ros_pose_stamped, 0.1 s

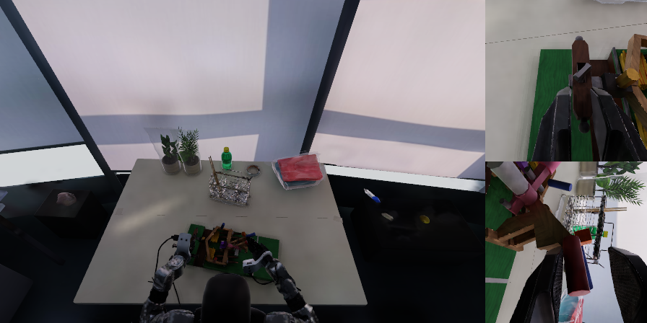R 309 -64 154, 75 61 -25, 21 14 97, 33. L 330 179 103, 85 -15 -50, -17 -99 1, 15. Camera -104 -17 1073, 69 -1 -73, 2 -100 3
right_pose: {position: {x: 0.3091, y: -0.0637, z: 0.1539}, orientation: {x: 0.348, y: 0.709, z: 0.557, w: 0.258}}
right_gripper: {position: 0.0334}
left_pose: {position: {x: 0.3301, y: 0.1794, z: 0.1035}, orientation: {x: 0.864, y: -0.068, z: 0.496, w: 0.048}}
left_gripper: {position: 0.0146}

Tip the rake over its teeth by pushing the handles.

right_pose: {position: {x: 0.3092, y: -0.0448, z: 0.1549}, orientation: {x: 0.342, y: 0.710, z: 0.558, w: 0.260}}
right_gripper: {position: 0.0344}
left_pose: {position: {x: 0.3320, y: 0.1954, z: 0.1034}, orientation: {x: 0.863, y: -0.069, z: 0.498, w: 0.045}}
left_gripper: {position: 0.0000}
